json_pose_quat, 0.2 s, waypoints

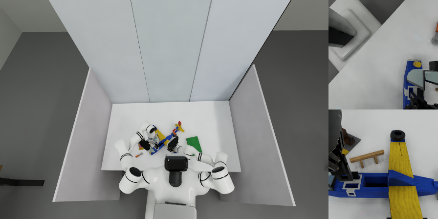R 305 10 68, 37 33 -87, 66 -75 0, 48. L 294 134 119, -11 -11 -99, 69 70 -16, 7. Camera -90 41 1522, 46 2 -89, 0 -100 -2
{"right": {"position": [0.305, 0.010, 0.068], "rotation": [0.090, -0.904, -0.342, -0.239], "gripper": 0.048}, "left": {"position": [0.294, 0.134, 0.119], "rotation": [0.029, -0.377, -0.923, 0.074], "gripper": 0.007}}

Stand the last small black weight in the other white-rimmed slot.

{"right": {"position": [0.304, 0.010, 0.068], "rotation": [0.085, -0.905, -0.341, -0.241], "gripper": 0.004}, "left": {"position": [0.294, 0.133, 0.111], "rotation": [0.034, -0.390, -0.917, 0.076], "gripper": 0.000}}
